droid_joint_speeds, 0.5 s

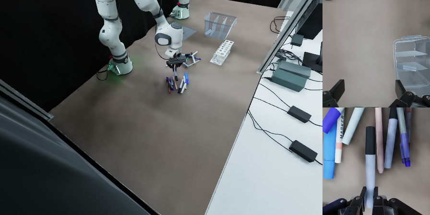R joints 26 9 -3 -149 0 157 71, 404 -355 46, -1 0 -100, -76 -65 0, 15. L joints 5 -1 -9 -90 4 88 1, 550 524 478, -1 7 -100, -7 -99 -7, 88. Camera 854 -1146 862, -34 44 -83, 83 55 -6

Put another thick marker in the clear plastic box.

[0.15, -0.26, 0.22, 0.28, 0.17, -0.37, -0.59, 1.00, 0.00, 0.00, 0.00, 0.00, 0.00, 0.00, 0.00, 0.00]
